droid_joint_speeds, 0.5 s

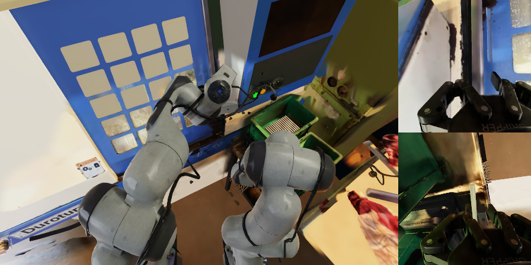R joints -14 8 -3 -166 1 193 -31, 391 -339 48, 29 -11 -95, -17 97 -17, 40. L joints 26 -12 -54 -117 24 152 -54, 595 -114 482, 75 -6 -66, -1 99 -10, 52. Camera -101 -21 1164, 55 -1 -83, -7 -100 -3

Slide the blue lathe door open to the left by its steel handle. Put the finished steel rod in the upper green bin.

[-0.06, 0.11, 0.03, 0.03, -0.02, 0.08, -0.01, 0.54, 0.01, 0.00, -0.01, 0.00, 0.00, 0.00, 0.00, 0.42]
